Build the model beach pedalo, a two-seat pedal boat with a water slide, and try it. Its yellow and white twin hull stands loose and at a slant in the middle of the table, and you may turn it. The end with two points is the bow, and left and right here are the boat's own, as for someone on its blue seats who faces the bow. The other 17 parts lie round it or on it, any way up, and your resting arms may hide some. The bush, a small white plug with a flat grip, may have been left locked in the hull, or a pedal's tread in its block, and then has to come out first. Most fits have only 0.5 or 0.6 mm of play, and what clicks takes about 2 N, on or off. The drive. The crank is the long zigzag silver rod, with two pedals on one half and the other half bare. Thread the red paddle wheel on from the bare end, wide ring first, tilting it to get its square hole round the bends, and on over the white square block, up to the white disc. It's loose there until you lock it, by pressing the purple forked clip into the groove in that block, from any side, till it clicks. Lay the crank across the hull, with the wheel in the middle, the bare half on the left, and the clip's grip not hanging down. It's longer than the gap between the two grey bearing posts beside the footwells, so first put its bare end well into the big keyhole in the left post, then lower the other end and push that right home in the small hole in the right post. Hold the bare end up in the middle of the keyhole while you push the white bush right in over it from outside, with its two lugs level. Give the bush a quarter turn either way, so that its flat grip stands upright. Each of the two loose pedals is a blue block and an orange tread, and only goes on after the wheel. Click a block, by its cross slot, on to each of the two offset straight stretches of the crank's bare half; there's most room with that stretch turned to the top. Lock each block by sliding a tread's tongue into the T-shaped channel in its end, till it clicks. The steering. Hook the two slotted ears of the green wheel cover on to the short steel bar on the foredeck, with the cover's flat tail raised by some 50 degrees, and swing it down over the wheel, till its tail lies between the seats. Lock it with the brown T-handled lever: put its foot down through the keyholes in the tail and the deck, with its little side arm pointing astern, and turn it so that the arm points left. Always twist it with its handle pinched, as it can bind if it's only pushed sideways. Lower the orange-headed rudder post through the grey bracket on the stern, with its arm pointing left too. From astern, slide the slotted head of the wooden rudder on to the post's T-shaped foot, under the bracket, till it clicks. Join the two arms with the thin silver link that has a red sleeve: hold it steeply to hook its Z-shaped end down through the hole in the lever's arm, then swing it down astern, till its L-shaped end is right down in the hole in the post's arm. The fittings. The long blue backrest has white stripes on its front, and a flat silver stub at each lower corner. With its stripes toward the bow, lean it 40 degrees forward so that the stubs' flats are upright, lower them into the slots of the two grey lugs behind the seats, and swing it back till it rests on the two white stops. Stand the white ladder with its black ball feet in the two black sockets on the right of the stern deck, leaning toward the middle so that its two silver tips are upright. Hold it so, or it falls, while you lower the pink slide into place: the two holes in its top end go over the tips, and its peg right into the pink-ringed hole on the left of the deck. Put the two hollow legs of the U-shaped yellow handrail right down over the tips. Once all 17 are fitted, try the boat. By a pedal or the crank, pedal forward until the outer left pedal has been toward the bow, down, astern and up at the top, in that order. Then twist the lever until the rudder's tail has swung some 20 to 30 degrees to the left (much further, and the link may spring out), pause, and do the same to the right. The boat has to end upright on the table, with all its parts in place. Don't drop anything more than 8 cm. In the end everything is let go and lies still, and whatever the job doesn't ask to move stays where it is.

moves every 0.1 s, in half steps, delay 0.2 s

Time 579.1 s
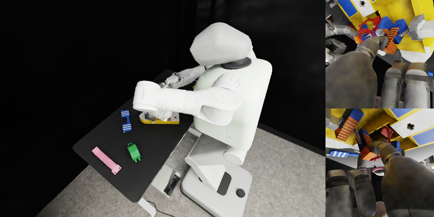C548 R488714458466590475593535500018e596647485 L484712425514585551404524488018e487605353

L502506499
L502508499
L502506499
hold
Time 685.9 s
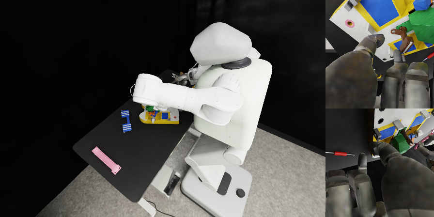C548 R531707488463587468568501427015e614605502 L507705435494599512481487597030e488599356

R517504523 L495498504500492496500
R515502522 L495500504500492496500
R515502522 L497500503500492496500
R515502522 L497500503500492496500
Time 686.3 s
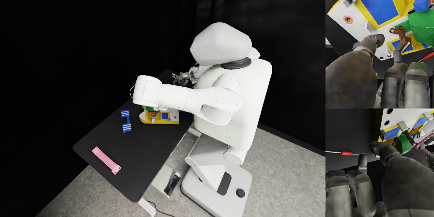C548 R534707493463587468568501427015e618606502 L506704436496599512475487596030e487600355

R514504520 L497498503499492496500
R512504519 L497498503499492496500
R509502514
R504500505 L493498505502488493500
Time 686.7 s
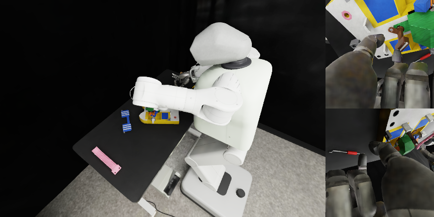C548 R537708497463587468568501427015e620606502 L506704437499599512469488594030e487601354

L491496510501478487500
L493498509499478487500
L493498509500482489500
L493496509501482491500
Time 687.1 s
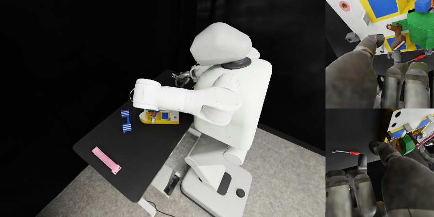C548 R537708498463587468568501426015e621606502 L504703438504599513457491590030e487602353

L494496507501482491500
L496498506501486491500
L495498504500488494500
L494498507500488494500
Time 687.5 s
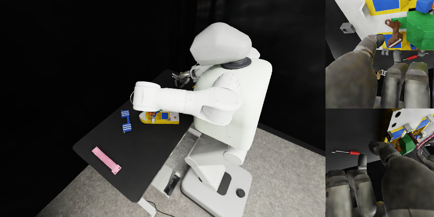C548 R537708498463587468568501426015e621606502 L503702440510599514446493584030e487604352

L496498506500488494500
L497500503500490494500
L497500503500490494500
L495498504500490494500
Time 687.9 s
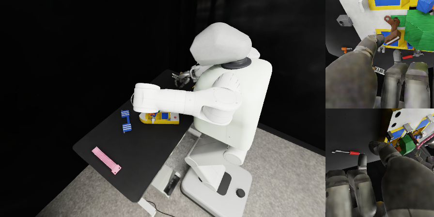C548 R537708498463587468568501426015e621606502 L502702441513598515438496579030e487605352

L495498504500490496500
L495500504500490496500
L498498505502490493500
L495498504502490493500e502492510
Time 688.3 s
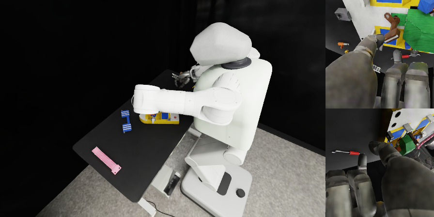C548 R537708498463587468568501426015e621606502 L501701442515597516433498574030e487605352

L495498504500490496500e502488512
L497496508500490496500
L498498505500492496500
hold
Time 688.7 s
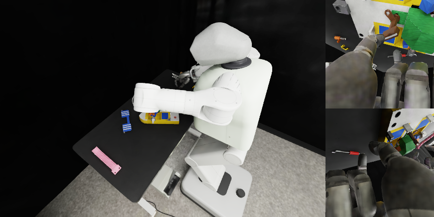C548 R537708498463587468568501426015e621606502 L501701443518597518428501569030e487605353

hold
hold
hold
L503508501500500500488
L503514503500500500488
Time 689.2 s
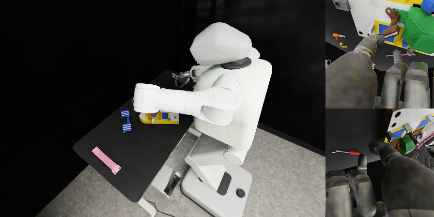C548 R537708498463587468568501426015e621606502 L500701443519596519426502567030e487605353

L503516503
L503516503
L505514502e505496518
L505512502e503492520
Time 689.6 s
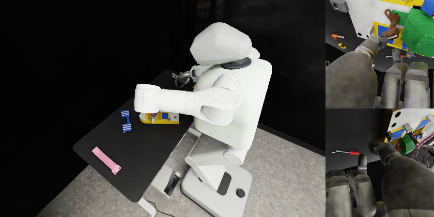C548 R537708498463587468568501426015e621606502 L501703444519596519426502567018e487607354

L503508503
L503508501
L503508501
L503508501
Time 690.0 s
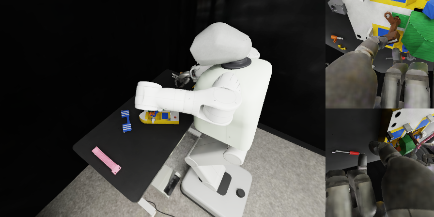C548 R537708498463587468568501426015e621606502 L501706444519596519426502567018e488607357

L503508501
L503506501e505490518
L503506501e505488519
L501504504
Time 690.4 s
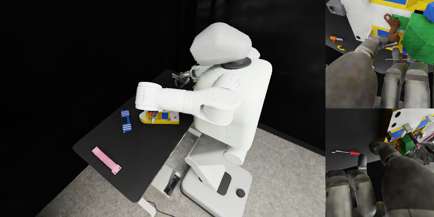C548 R537708498463587468568501426015e621606502 L502708444519596519426502567018e488608358

L501506502
L503506501
L503508501
L503508501
